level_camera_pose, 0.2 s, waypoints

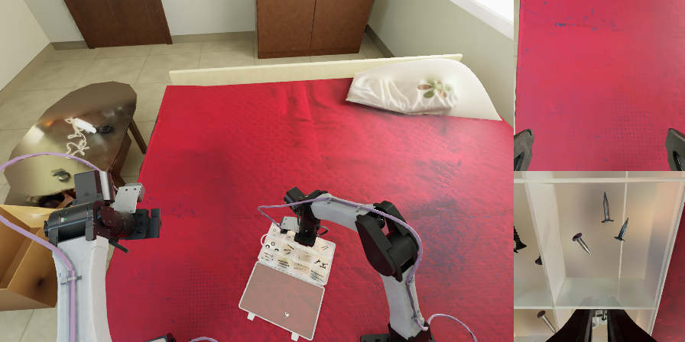R 145 886 410, 1 100 -2, 38 2 93, 9. L -316 590 323, -1 89 46, 100 -1 5, 90. Camera 907, -2 76 64, 100 3 0
R536721352501600498538502593009 L421648331499589546600499505090

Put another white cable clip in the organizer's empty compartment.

R536721353501600499537501593004
